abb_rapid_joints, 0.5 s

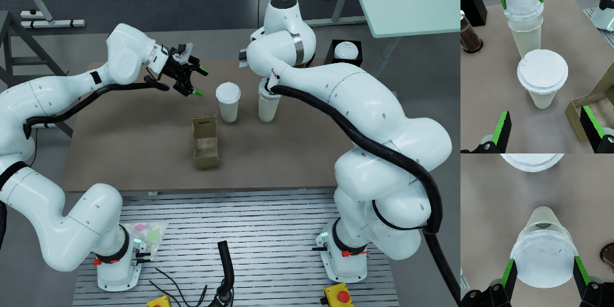R joints 126 11 -103 -114 12 110 -67, 484 -161 205, 0 -1 -100, 100 -3 0, 75. L joints 59 70 -95 -121 24 132 65, 503 76 191, -16 -79 -59, -98 20 0, 89. Camera -222 -8 1124, 43 0 -90, -3 -100 -1
T_ROB_R: MoveAbsJ [125.8,11.5,-103.3,-114.2,11.6,110.1,-66.9], vmax, fine, tool0;
T_ROB_R: g_MoveTo 74.5;
T_ROB_L: MoveAbsJ [59.0,70.4,-94.6,-120.7,24.2,132.2,64.8], vmax, fine, tool0;
T_ROB_L: g_MoveTo 89.3;

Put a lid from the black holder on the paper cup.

T_ROB_R: MoveAbsJ [123.8,9.5,-100.3,-115.5,10.1,112.5,-65.7], vmax, fine, tool0;
T_ROB_R: g_MoveTo 34.4;
T_ROB_L: g_MoveTo 89.4;
